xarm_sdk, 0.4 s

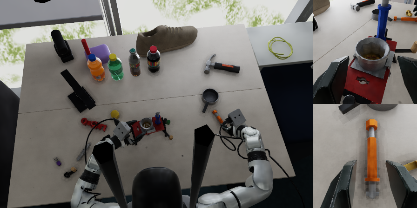R 350 -307 47, 63 29 -72, 41 -91 -1, 35. L 335 61 109, 55 -80 -26, -83 -56 0, 58. Camera -27 12 1047, 44 -3 -90, -8 -100 -1
right.set_servo_cartesian([349.7, -307.1, 46.9, -179.3, -44.1, 23.5])
right.set_gripper_position(365)
left.set_servo_cartesian([335.1, 60.6, 109.4, -179.9, -74.9, -55.7])
left.set_gripper_position(599)

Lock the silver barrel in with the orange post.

right.set_servo_cartesian([346.7, -313.7, 44.3, -179.1, -43.1, 22.8])
right.set_gripper_position(370)
left.set_servo_cartesian([335.1, 60.4, 109.6, -179.6, -74.8, -55.9])
left.set_gripper_position(595)
